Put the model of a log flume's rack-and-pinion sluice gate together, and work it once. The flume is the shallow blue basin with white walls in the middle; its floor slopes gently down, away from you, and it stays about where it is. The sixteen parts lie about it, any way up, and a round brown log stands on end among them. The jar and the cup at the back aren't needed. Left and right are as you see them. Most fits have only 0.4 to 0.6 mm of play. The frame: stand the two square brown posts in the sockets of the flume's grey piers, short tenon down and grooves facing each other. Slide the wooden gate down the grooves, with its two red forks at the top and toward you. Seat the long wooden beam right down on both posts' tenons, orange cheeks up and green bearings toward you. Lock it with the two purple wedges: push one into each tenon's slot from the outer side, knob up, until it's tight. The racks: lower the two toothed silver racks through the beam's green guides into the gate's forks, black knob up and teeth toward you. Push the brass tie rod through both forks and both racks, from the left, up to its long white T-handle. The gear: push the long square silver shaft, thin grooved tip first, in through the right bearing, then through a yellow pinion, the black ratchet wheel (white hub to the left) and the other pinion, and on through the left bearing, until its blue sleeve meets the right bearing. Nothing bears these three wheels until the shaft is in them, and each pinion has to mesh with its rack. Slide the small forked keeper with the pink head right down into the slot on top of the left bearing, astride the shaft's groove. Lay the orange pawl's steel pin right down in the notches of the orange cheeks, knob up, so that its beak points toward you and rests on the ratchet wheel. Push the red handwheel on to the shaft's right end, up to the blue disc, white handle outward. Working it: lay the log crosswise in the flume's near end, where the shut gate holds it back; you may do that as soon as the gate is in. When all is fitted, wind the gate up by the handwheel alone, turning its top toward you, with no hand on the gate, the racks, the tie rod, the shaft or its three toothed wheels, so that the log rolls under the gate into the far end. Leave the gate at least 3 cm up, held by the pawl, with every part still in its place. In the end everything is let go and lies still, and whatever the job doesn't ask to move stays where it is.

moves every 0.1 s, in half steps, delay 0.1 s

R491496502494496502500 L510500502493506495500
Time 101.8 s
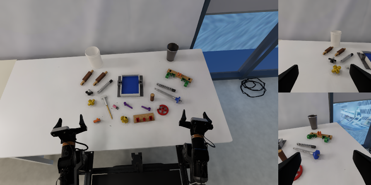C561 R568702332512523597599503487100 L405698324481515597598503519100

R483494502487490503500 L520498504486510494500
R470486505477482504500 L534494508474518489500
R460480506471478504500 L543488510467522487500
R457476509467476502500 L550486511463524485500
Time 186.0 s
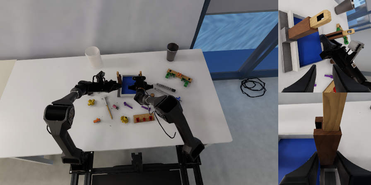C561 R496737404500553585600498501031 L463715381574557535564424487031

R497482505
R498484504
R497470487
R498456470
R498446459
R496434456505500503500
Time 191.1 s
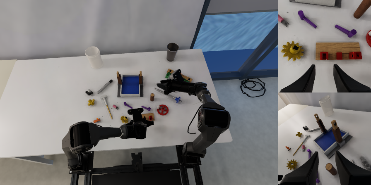C561 R524701376419541541555533576031 L492729327493587548599501511034

L501500504
hold
hold
hold
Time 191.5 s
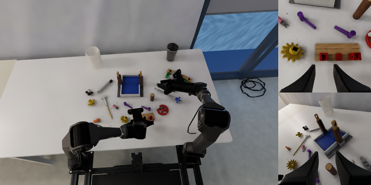C561 R524701376419541541555533576031 L492730328494587549599501511034

hold
L498514510
L499528520
L497540527
L497544527
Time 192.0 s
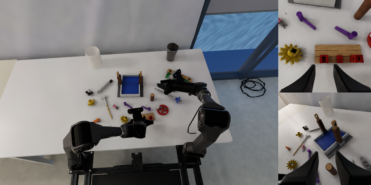C561 R524701376419541541555533576031 L492733331494587549599501511034

L499538523
L500532518
L501518510
L501508504
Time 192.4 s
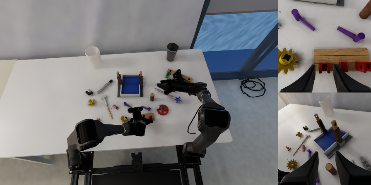C561 R524701376419541541555533576031 L492738334494587549599501511034

hold
hold
hold
hold
L500500500501498499465
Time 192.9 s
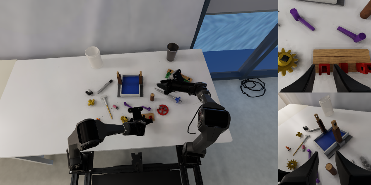C561 R524701376419541541555533576031 L492739334494587549599501511034

L500500500501498499465
L499500499500500500480
L499500499500500500480
L501500499500500500480
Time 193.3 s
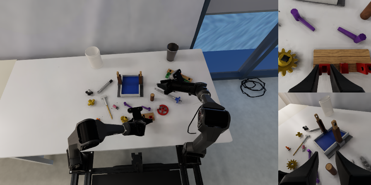C561 R524701376419541541555533576031 L492739334494587550599500512020

L499476499
L499452499
L497436500
L501426501
L504442502
L504462502
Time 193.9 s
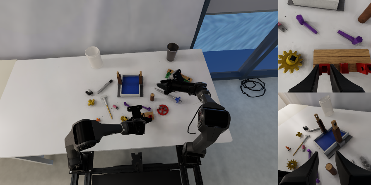C561 R524701376419541541555533576031 L491733334493587549599502512020

L504476502
L504478502
L505478503
L504482502
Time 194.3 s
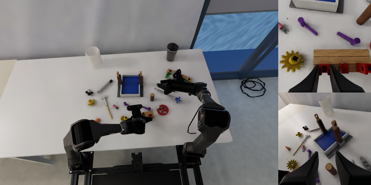C561 R524701376419541541555533576031 L491730334493587549599501512020

L503490500
L503496500
hold
hold
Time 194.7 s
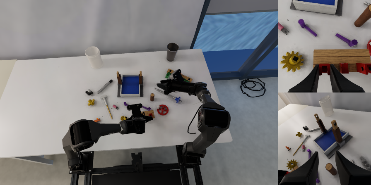C561 R524701376419541541555533576031 L491729334494587550599500512020

hold
hold
L500474503500504503490
L501448507501506504490
L506440522503524513490
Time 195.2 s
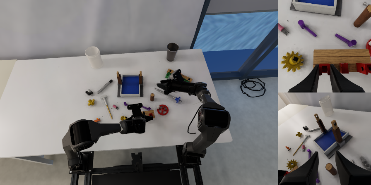C561 R524701376419541541555533576031 L492726334493586550599501511020

L508448533504540520490
L510462542505552527490
L510470545508556530490
L510472547509556532490
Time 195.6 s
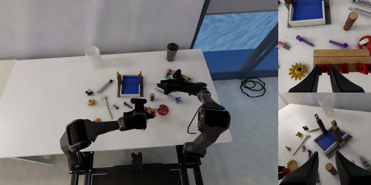C561 R524701376419541541555533576031 L494719339496585552599511490020

L511472549511558533490
L511474552511556533490
L511478552512556535490
L511480552513556536490
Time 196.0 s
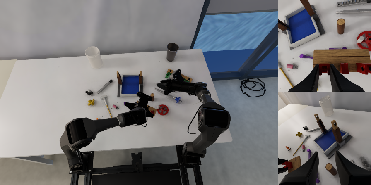C561 R524701376419541541555533576031 L495713346498582557585531458020

L510482550512556538490
L511482552512556538490
L513482550512554538490
L511482552513554539490
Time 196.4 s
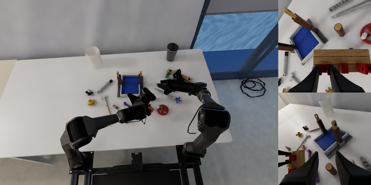C561 R524701376419541541555533576031 L495710353499579561564548440020

L511482552515554541490
L511482552515552541490
L510482550515552541490
L508482551513550542490
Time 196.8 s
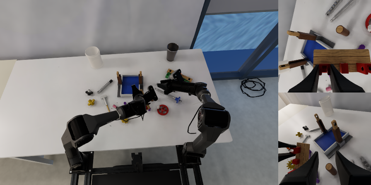C561 R524701376419541541555533576031 L495706360500575566533562429020

L508482551514550543490
L505480551514550543490
L505480551516550545490
L504480550514548546490
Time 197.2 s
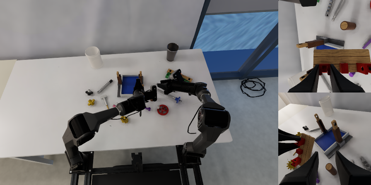C561 R524701376419541541555533576031 L495702367501571570498570429020

L504480550516546548490
L503480548516546548490
L501480550516546548490
L501482550514544549490
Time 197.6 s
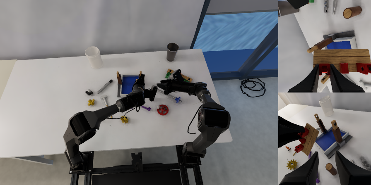C561 R524701376419541541555533576031 L494698375501566575458568440020

L501480550515544550490
L500480548515542550490
L497482548515542553490
L497482548515540553490
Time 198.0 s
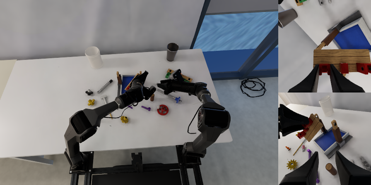C561 R524701376419541541555533576031 L493695381501562578433558455020

L496482547515540553490
L496482547514540555490
L496482547515538556490
L494484548515538556490
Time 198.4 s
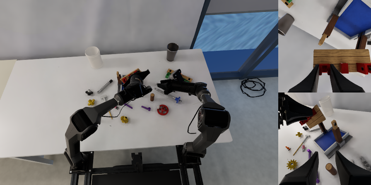C561 R524701376419541541555533576031 L491691388500557582409535476020

L493486546515536559490
L493500544514534555490
L493512541512532553490
L498534528508522536490
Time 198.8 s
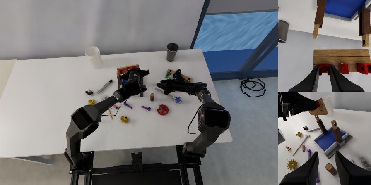C561 R524701376419541541555533576031 L489689394500552586401511493020

L503552516503514521490
L505548506501508510490
L507534505500506506490
L505518503
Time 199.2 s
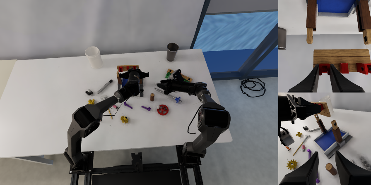C561 R524701376419541541555533576031 L488693396499550587400499500020

L504512504
L504512504
L504512504
L503512503
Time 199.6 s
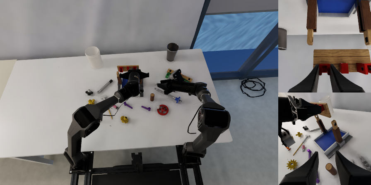C561 R524701376419541541555533576031 L489694396500549587400499501020

L501510501
L500506500
hold
hold
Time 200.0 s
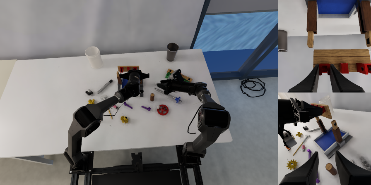C561 R524701376419541541555533576031 L489695397501550587400498502020

hold
L500502500
L500504500
L500508500496498498490
L499512501492498500490
L499516501489498499490
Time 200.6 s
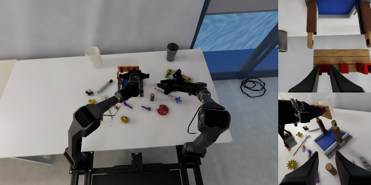C561 R524701376419541541555533576031 L489696397500551586400498502020

L500514503486500499490
L501512504485500498490
L503512503483500499490
L503514503483500499490
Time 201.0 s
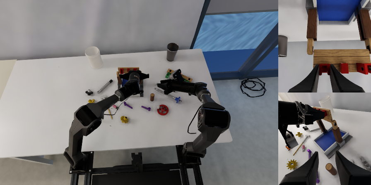C561 R524701376419541541555533576031 L489699397501558582400499502020

L501516501483500499490
L499510501487498501490
L499510501492498500490
L500510500494498500490
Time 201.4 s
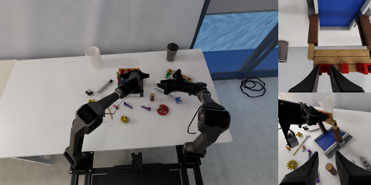C561 R524701376419541541555533576031 L489702398501564577400499502020

L501506499
hold
hold
L501496499
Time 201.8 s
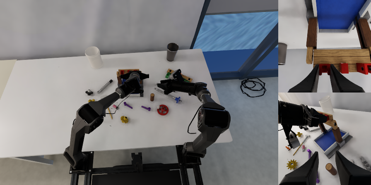C561 R524701376419541541555533576031 L489704398500564576400499501020

L501496499
hold
hold
hold
hold
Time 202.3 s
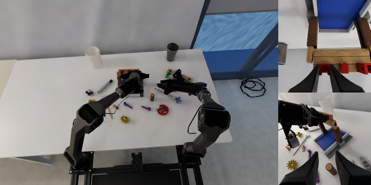C561 R524701376419541541555533576031 L489703398500565576400499501020

hold
L500506500
L500512500499502501490
L501514501
L501516504
L501514507
L501512510
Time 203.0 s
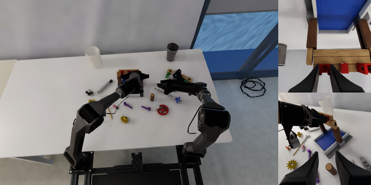C561 R524701376419541541555533576031 L489705398500565576400499501020

L502508506
L504508504503502497490
L506508500
L504510499504502496490
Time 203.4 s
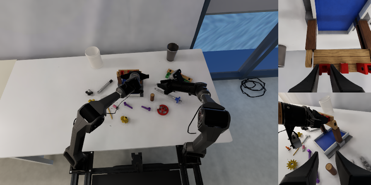C561 R524701376419541541555533576031 L489706398500565576400498501020

L503510497
L503508497504502499490
L503502497507502499490
L502502496
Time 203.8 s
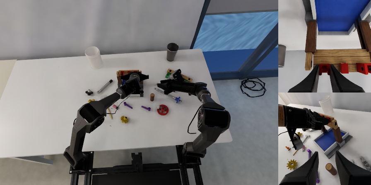C561 R524701376419541541555533576031 L488707398500564577400499501020

L503502497
L503504497504502499490
L504504496
L502504496504502499490
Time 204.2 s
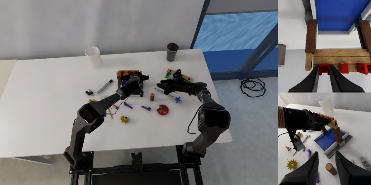C561 R524701376419541541555533576031 L488707398500562578400499501020

L502502496504502499490
L502504496504500499490
L502504496504500499490
L500504497
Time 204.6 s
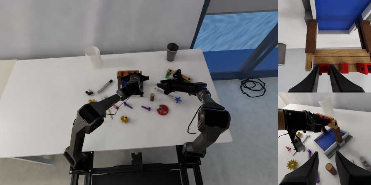C561 R524701376419541541555533576031 L488708398500561580400499501020

L500504497504502499490
L502504496
L502504496504502499490
L502504496
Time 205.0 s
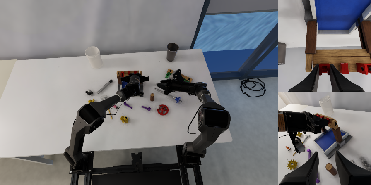C561 R524701376419541541555533576031 L488708398500559581400499501020

L500504497504500499490
hold
L500502497504500499490
hold
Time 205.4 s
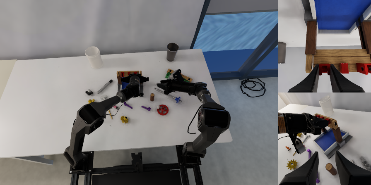C561 R524701376419541541555533576031 L488709398500557582400499501020

L500502497504500499490
hold
L500502497506500500490
hold
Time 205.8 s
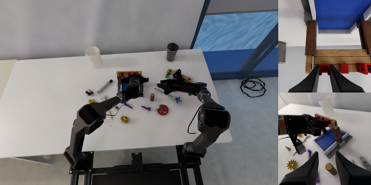C561 R524701376419541541555533576031 L488709397501556583400499501020

hold
L501500499504500499490
hold
L500500497506500500490
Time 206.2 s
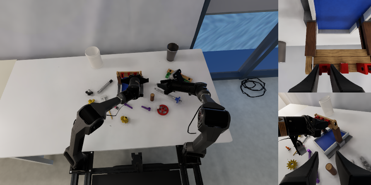C561 R524701376419541541555533576031 L488710397500554584400499501020

hold
hold
L500498500506500500490
hold
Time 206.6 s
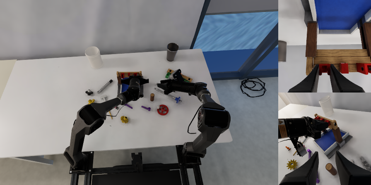C561 R524701376419541541555533576031 L489710397501553585400499502020

L499498499
L499500499504498502490
hold
hold
